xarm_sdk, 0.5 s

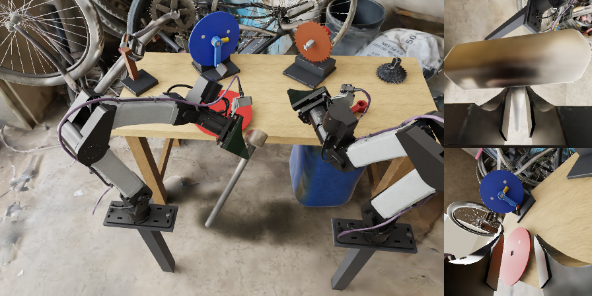R 321 -107 669, 94 32 10, 25 -49 -83, 44. L 145 29 609, -19 -88 -43, -73 -17 66, 21. Camera -410 -17 1332, 61 12 -78, 12 -99 -6
right.set_servo_cartesian([321.4, -106.6, 668.9, -83.3, -33.0, -74.9])
right.set_gripper_position(429)
left.set_servo_cartesian([145.3, 28.8, 609.1, 122.9, -37.7, -33.8])
left.set_gripper_position(201)

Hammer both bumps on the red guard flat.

right.set_servo_cartesian([416.5, -199.7, 698.1, -81.4, -67.7, -59.1])
right.set_gripper_position(432)
left.set_servo_cartesian([112.2, 6.8, 444.7, 158.8, -24.9, -69.4])
left.set_gripper_position(0)
